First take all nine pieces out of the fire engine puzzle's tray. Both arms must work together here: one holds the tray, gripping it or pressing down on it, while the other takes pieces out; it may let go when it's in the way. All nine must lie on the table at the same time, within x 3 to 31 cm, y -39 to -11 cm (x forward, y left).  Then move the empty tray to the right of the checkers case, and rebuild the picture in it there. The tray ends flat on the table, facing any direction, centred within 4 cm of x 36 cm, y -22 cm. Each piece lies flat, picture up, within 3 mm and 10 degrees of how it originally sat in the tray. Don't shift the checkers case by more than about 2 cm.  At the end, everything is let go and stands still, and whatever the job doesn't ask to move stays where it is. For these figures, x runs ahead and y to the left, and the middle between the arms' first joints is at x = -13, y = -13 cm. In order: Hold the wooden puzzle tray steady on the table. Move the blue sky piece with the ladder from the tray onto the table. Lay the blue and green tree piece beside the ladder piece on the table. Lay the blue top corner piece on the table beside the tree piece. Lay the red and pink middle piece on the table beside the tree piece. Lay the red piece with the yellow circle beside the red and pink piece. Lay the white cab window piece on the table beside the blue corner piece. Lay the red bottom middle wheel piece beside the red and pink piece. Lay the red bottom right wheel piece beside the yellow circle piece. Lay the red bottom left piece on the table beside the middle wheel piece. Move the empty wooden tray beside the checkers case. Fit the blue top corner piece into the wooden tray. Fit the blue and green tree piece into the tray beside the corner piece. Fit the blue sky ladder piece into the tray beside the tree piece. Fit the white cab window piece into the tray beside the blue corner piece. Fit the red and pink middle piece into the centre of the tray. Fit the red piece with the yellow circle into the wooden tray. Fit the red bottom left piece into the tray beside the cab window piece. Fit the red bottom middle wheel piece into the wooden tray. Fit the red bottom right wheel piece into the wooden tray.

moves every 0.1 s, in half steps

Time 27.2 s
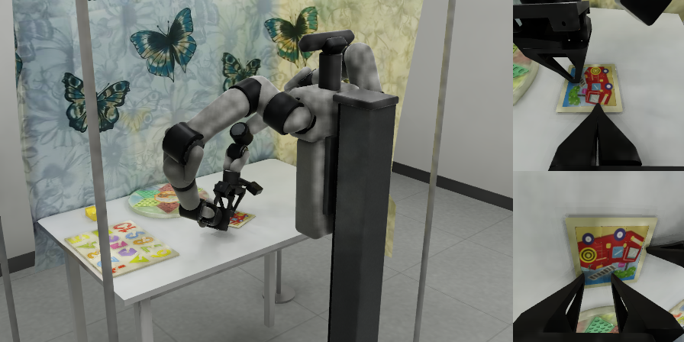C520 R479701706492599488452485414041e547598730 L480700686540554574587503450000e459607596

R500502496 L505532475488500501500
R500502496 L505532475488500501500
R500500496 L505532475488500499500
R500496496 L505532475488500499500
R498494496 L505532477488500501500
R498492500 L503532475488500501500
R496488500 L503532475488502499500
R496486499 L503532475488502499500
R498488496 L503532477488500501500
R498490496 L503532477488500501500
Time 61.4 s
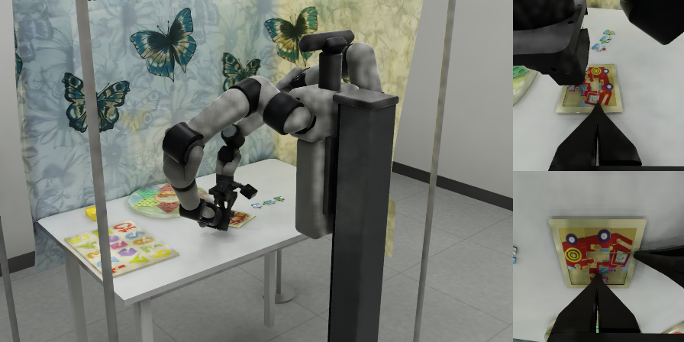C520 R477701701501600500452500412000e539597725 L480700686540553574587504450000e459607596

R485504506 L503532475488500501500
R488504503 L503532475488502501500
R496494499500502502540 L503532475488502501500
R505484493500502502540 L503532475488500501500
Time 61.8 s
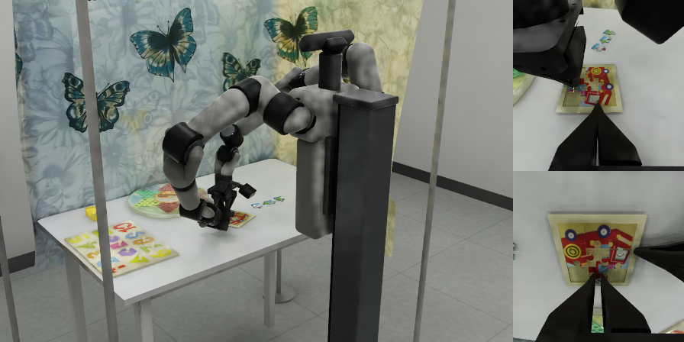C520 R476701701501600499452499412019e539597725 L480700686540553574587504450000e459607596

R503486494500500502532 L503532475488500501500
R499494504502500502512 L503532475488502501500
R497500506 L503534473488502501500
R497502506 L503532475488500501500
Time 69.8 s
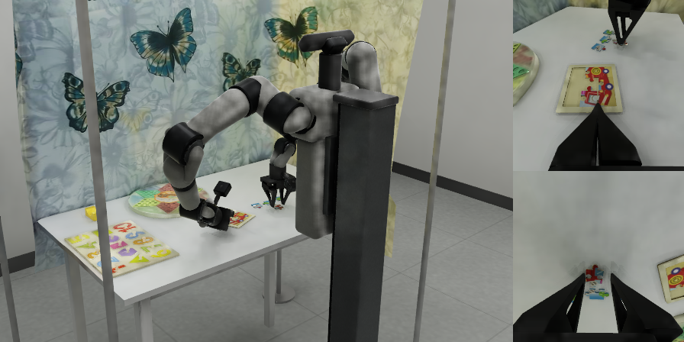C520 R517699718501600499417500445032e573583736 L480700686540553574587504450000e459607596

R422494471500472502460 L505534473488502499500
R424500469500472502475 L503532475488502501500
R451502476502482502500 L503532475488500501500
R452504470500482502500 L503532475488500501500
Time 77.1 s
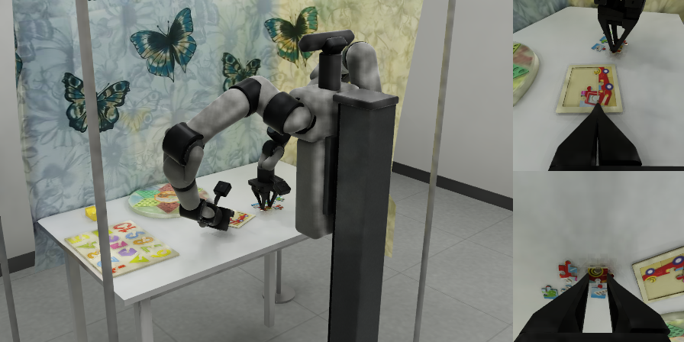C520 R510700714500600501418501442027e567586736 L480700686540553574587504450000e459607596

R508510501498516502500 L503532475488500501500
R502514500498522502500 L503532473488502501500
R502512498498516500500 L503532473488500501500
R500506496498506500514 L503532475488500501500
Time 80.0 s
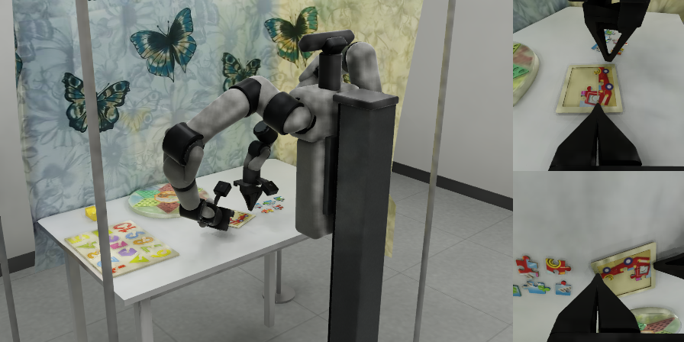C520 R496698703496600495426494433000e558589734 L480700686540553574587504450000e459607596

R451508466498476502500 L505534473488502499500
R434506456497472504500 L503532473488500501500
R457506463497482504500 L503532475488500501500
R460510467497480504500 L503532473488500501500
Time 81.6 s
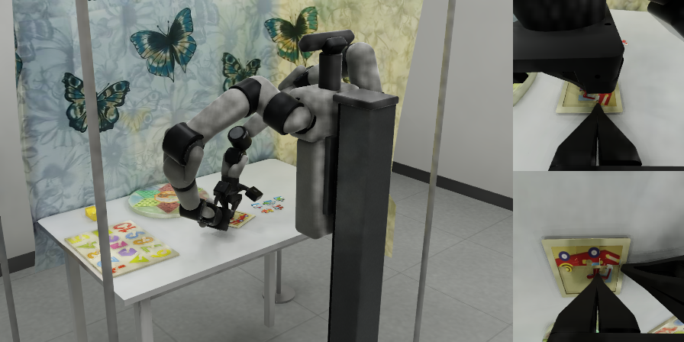C520 R480701696497600495452494413000e542596727 L480700686540553574587504450000e459607596

R518510528509498495500 L503532473488500499500
R513510521505500495500 L503532473488500499500
R504498498504500498540 L503532475488500501500
R496486480504500498540 L503532473488500501500
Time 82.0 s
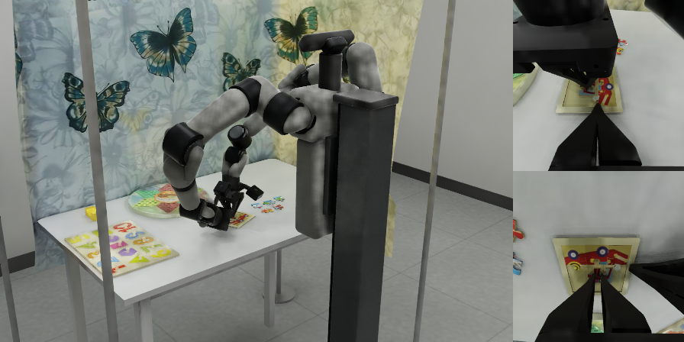C520 R481701698499600499451499413019e542595727 L480700686540553574587504450000e459607596

R494490483502500498532 L503532473488502501500
R494496485500498500512 L503532473488502501500
R498500496 L503532473488500501500
L503532473488500501500
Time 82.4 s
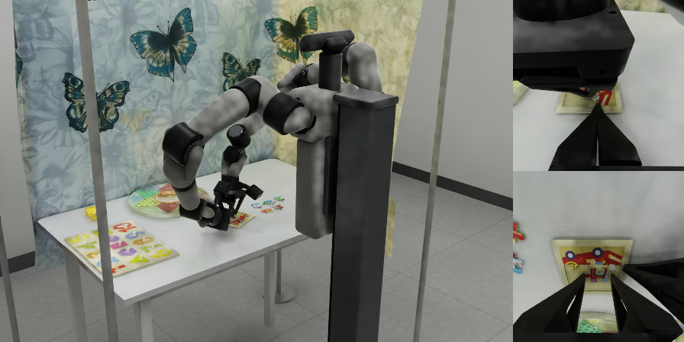C520 R481700696500600500452500412040e542594726 L480700686540553574587504450000e459607596

L503534473488500501500
L503532473488500501500
L503532473488500499500
L503534473488500499500
L503532475488500501500
L503532473488500501500
L503532473488502501500
R498508498 L503532473488502501500
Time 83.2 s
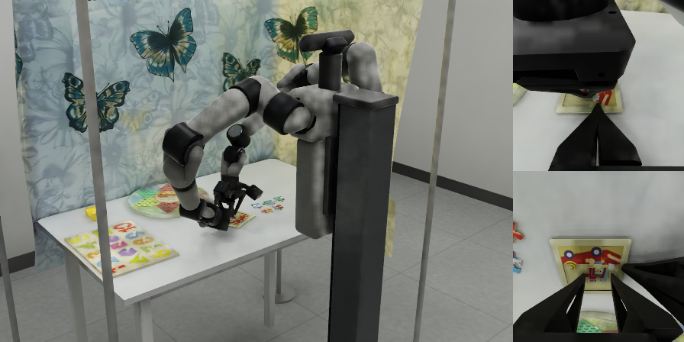C520 R481700696500600500452500412040e541594726 L480700686540553574587504450000e459607596

R496516499502500498500 L503532475488500501500
R496514499 L503532475488500501500
R502514500 L503532473488500501500
R504514501 L503532473488502501500
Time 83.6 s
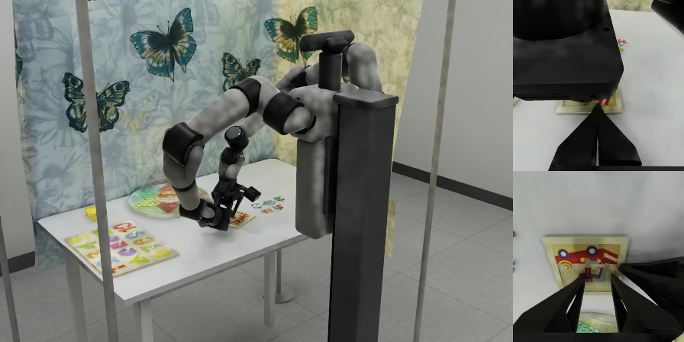C520 R479701695500600500452500412040e540595725 L480700686540553574587504450000e459607596

R504512503 L503534473488502501500
R504510503 L503532473488500501500
R506508503502498500482 L503532473488500501500
R506506501502498500482 L503532473488500499500
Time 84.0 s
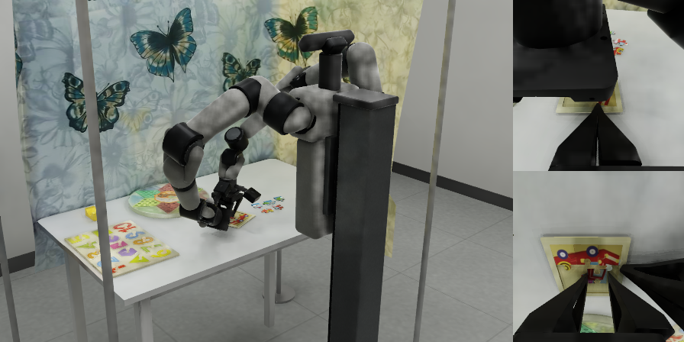C520 R479702696500600501452501412030e540596725 L480700686540553574587504450000e459607596

R504506501500500500490 L505532473488502499500
R506506503500500498495 L503532473488500501500
R506504503500500498495 L503532475488500501500
R506504501500500500495 L503532473488500501500
R504492501500500500505 L503532473488502501500
R504480501 L503532473488502501500
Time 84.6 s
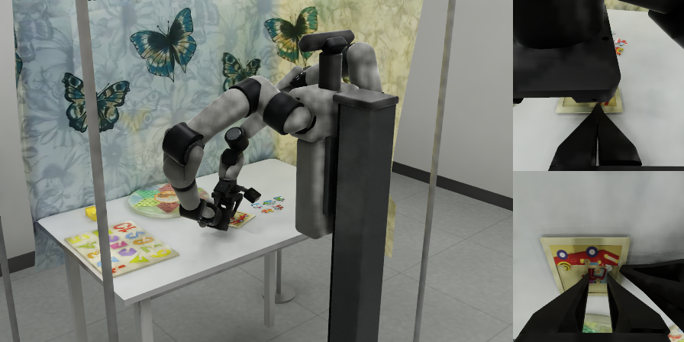C520 R479702695500600501452501412027e540596725 L480700686540553574587504450000e459607596

R504482501 L503532473488500501500
R499488504 L503532473488500501500
R498494502 L503532473488500501500
R498494502 L503532475488502499500
R498494502 L503532473488502499500
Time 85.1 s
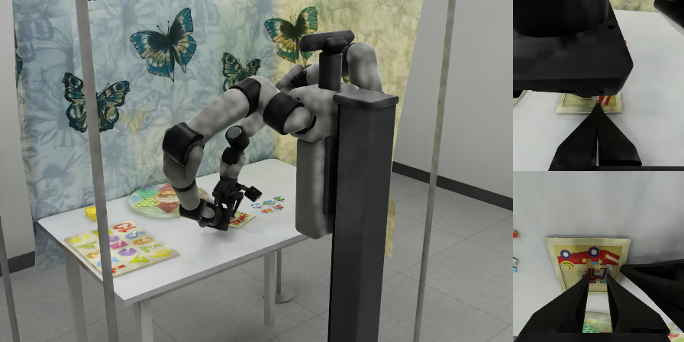C520 R480701696500600501453501412027e540595725 L480700686540553574587504450000e459607596

R498494502 L503532473488500501500
R498496502 L503532473488500501500
L503532473488500501500
L503532473488500501500
L503532473488500501500
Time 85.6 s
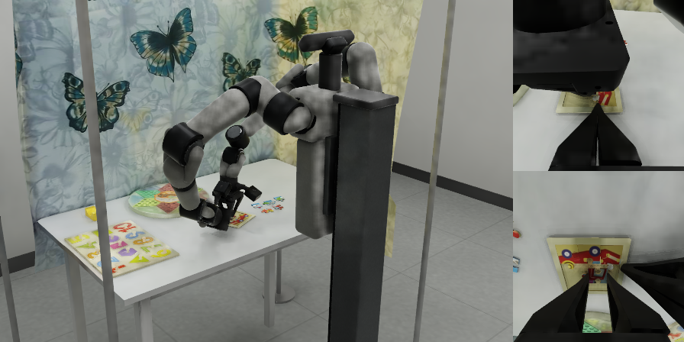C520 R480700696500600501452501412027e541594726 L480700686540553574587504450000e459607596

L503532473488500501500
L505532473488500501500
R517494510500506500500 L505532475488500499500
R533488522500512500500 L503532475488502499500
R549494540502518500500 L503534473488500499500
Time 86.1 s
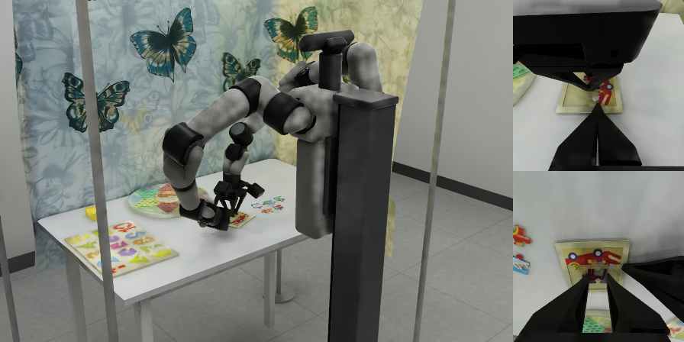C520 R483698698500600500448500415027e544592728 L480700686540553574587504450000e459607596

R563502551502520500500 L503532473488500501500
R568506548500520498500 L503532473488500501500
R542502533500514500500 L503532473488502501500
R538502532500514502500 L503532473488502501500
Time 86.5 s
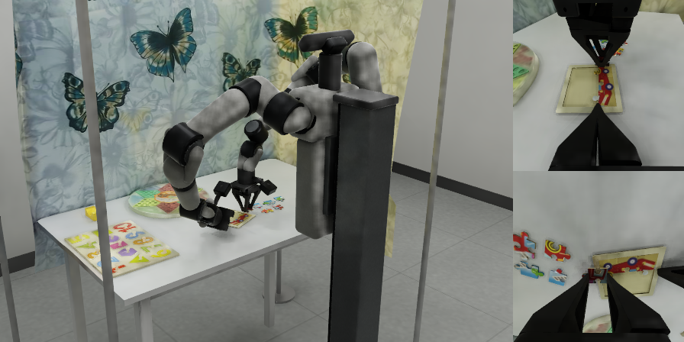C520 R494698706501600501438501421027e554588732 L480700686540553574587504450000e459607596

R550502532498516502500 L503532475488500501500
R568506544500520500500 L503532473488500501500
R545504537502514500500 L503534473488500501500
R540502529500514500500 L503532473488502499500
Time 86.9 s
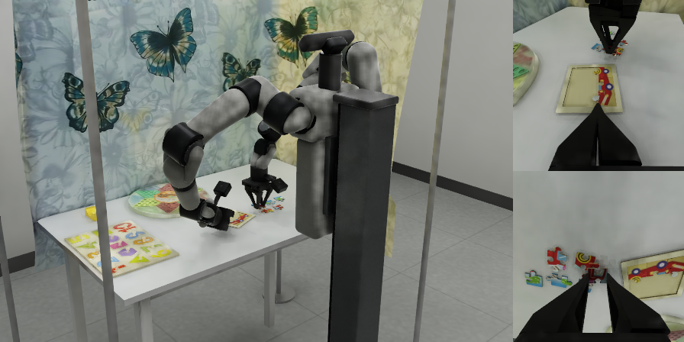C520 R504698713501600501431501428027e562585734 L480700686540553574587504450000e459607596

R548502530498516502500 L503532473488502499500
R566506544498520500500 L503532473488500501500
R549506536500514500500 L503532473488500501500
R540504529500514502500 L503532473488500501500
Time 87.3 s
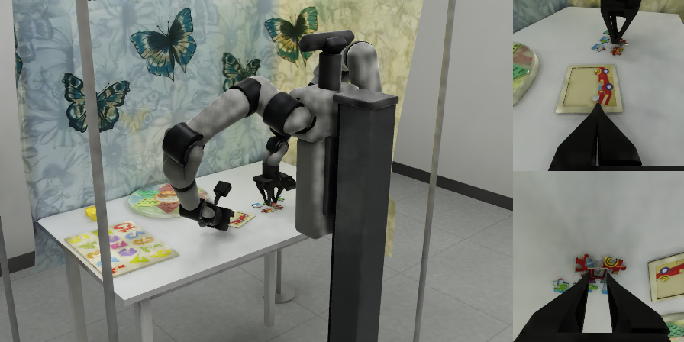C520 R514699720501600500423500436027e570582735 L480700686540553574587504450000e459607596

R548504530500516502500 L503534473488500501500
R564508543500518500500 L503534473488500499500
R547506535502514500500 L503532473488500499500
R533506524500512502500 L503532473488500501500
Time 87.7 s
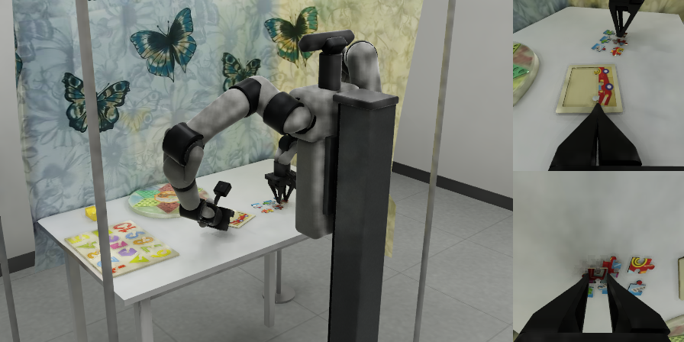C520 R523699726501600500417500444027e577580736 L480700686540553574587504450000e459607596

R528508519500510502500 L503532473488500501500
R535510520500510500500 L503532473488502501500
R530510516500508500500 L503532473488502501500
R522508515500506502500 L503532473488500501500
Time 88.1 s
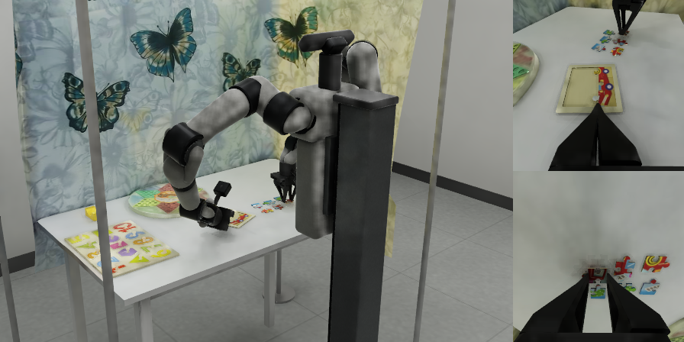C520 R528700729500600499414500449027e580580735 L480700686540553574587504450000e459607596

R515506510 L503532473488500501500
R511512507500504500500 L503532473488502501500
R507516505 L503532473488500501500
R507514507 L503532473488500501500
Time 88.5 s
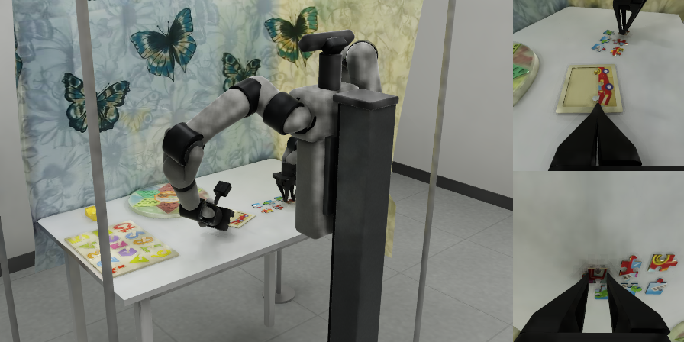C520 R529701730500600499413499451027e582580735 L480700686540553574587504450000e459607596

R504510501502502500514e508512503 L505532473488502501500
R504508501502502500514e508510503 L505532473488502499500
R502506502500502500510 L503534473488500501500
L503532473488500501500
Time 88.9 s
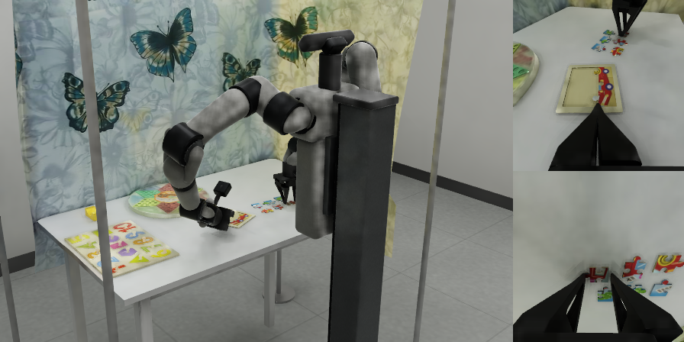C520 R530702730500600499412500452040e583581736 L480700686540553574587504450000e459607596

L503532473488500501500
L503534473488500501500
L503532473488502501500
R498492500 L503532473488502501500
R498482500 L503532473488500501500
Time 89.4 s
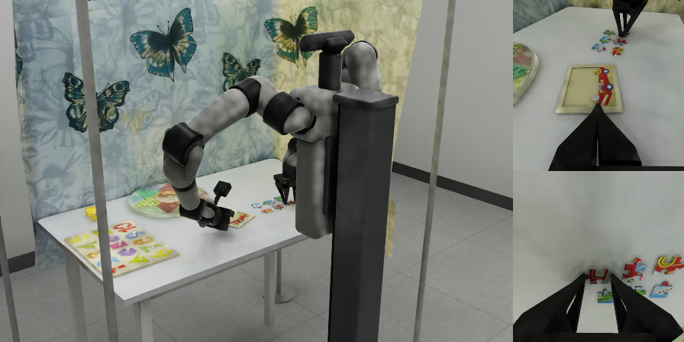C520 R530702730500600499412500452040e583581736 L480700686540553574587504450000e459607596

R500484500 L503532473488500501500
R500490504 L503532473488500501500
R502496502 L505532473488502501500
L503532473488502501500
L503532473488500501500
L503532473488500501500
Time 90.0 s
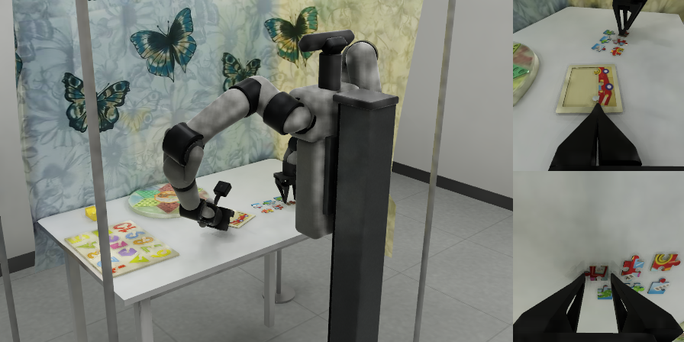C520 R530701730500600500412500452040e583580736 L480700686540553574587504450000e459607596

L503532473488500499500
L503532473488500499500
L503532473488500501500
L503532473488500501500
R486496488500494500500 L503532473488502501500
R473490475500488500500 L503532473488502501500
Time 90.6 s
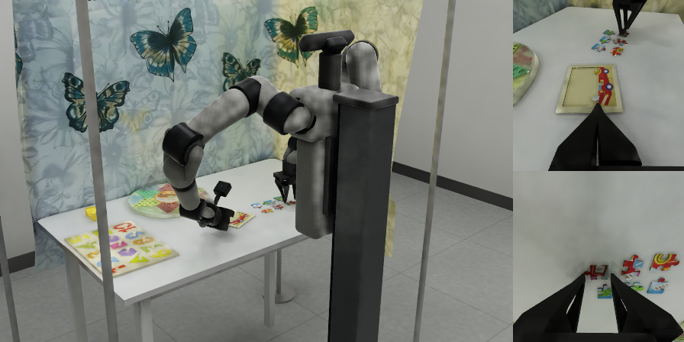C520 R529700730500600500413500451040e582580735 L480700686540553574587504450000e459607596

R452492457500480502460 L503532473488500501500
R441496447500476502460 L503532473488500501500
R445500446500478500475 L503532473488500501500
R445502448500478500495 L505532473488502501500
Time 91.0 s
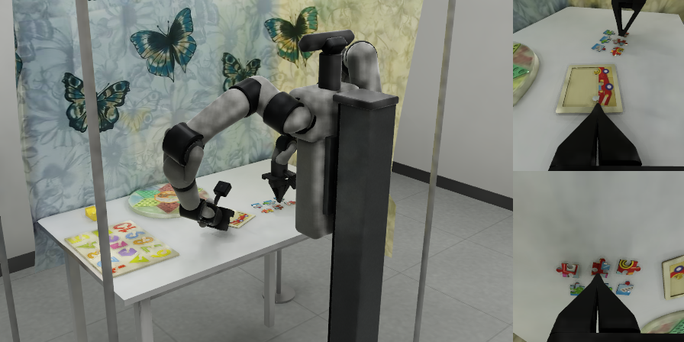C520 R519698721500600500420500440000e575581736 L480700686540553574587504450000e459607596

R445504446500478500500 L503532473488502501500
R449506448498478500500 L503532473488500501500
R449508450498478500500 L503532473488500501500
R448508454502480500500 L503532473488502501500
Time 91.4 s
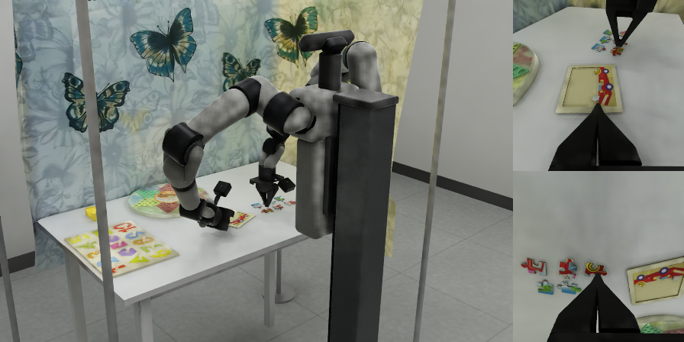C520 R509698711500600500430499429000e566584735 L480700686540553574587504450000e459607596

R448508452500480500500 L503532473488500501500
R447508448500478500500 L503532473488500501500
R446508452500478500500 L503532473488502501500
R448506450500480500500 L503532473488502501500
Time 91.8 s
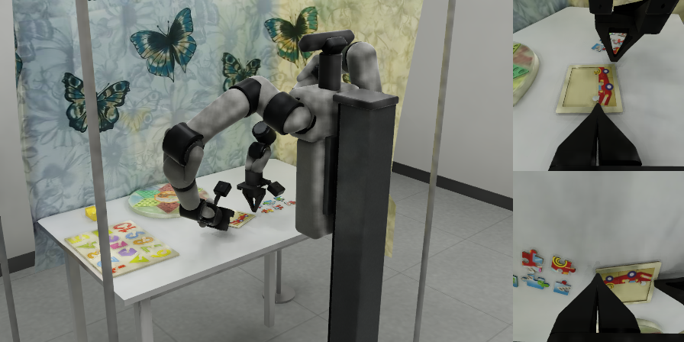C520 R498698702500600499441499419000e556588733 L480700686540553574587504450000e459607596

R448510450500480500500 L503532473488500501500
R448512450500478500500 L503532473488500501500
R461514462500484500500 L503532473488500499500
R479514476500490500500 L505532473488500499500
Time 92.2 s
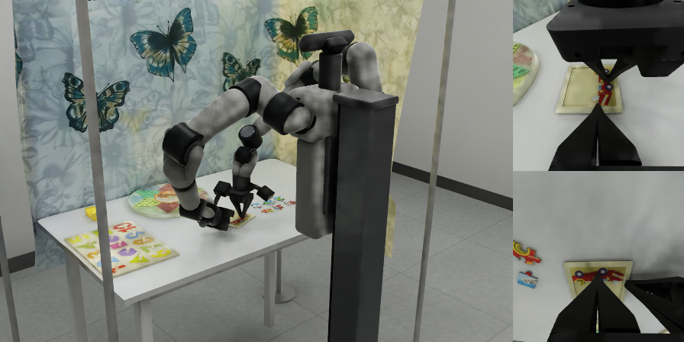C520 R490700694500600499451499413000e547592729 L480700686540553574587504450000e459607596

R495516493 L503532473488500501500
R498516500 L503532473488500501500
R490510503 L503534473488502501500
R483508506 L503532473488502501500
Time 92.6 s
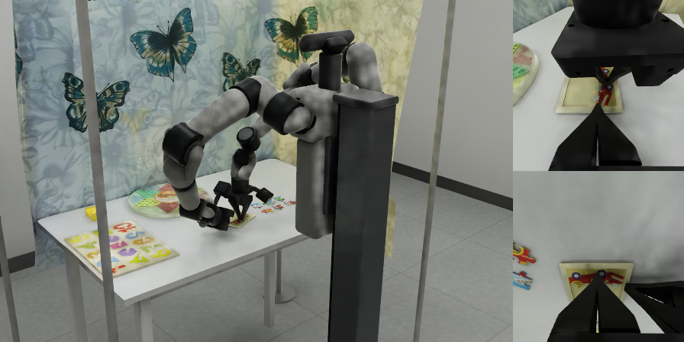C520 R488701694500600500452500412000e546594729 L480700686540553574587504450000e459607596

R475506511 L503532473488500501500
R473506513 L503532473488500501500
R475506513 L503532473488500499500
R475506513 L503532473488500499500
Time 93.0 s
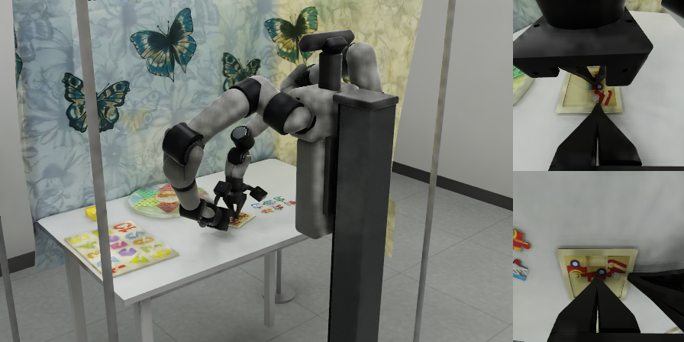C520 R484701697501600500452500412000e543595728 L480700686540553574587504450000e459607596

R475506511 L503532473488500501500
R477506509 L503532473488500501500
R485506506 L505532473488502501500
R490506501 L503532473488502501500
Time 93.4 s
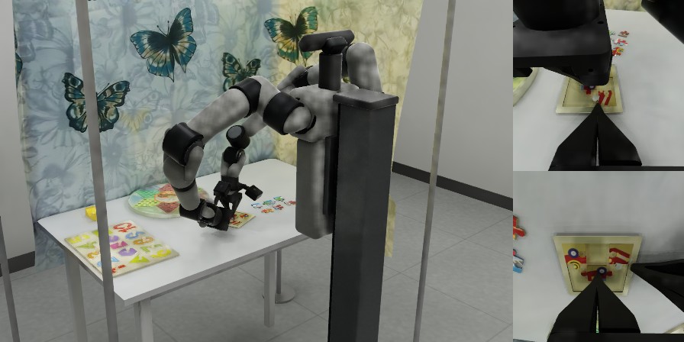C520 R481701699501600500452501412000e542596727 L480700686540553574587504450000e459607596

R492506501 L503532473488500501500
R501496496498502502540 L503532473488500501500
R511486491498500502540 L503532473488500501500
R511488491500500500532 L503532473488500501500
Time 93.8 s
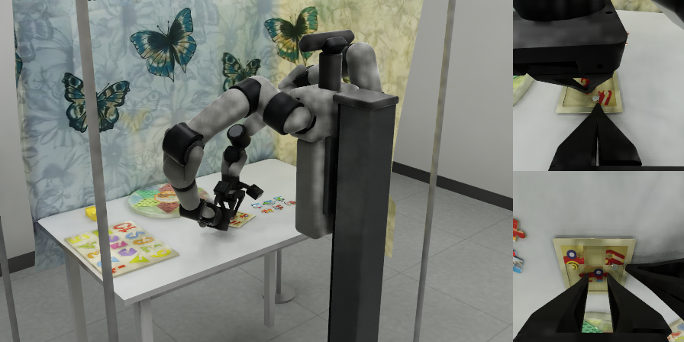C520 R481700697500600499453499412034e542595727 L480700686540553574587504450000e459607596

R502498504502502500512 L503534473488502501500
R502504504 L505532473488502501500
R504506501 L503532473488500501500
R504506501 L503532473488500501500
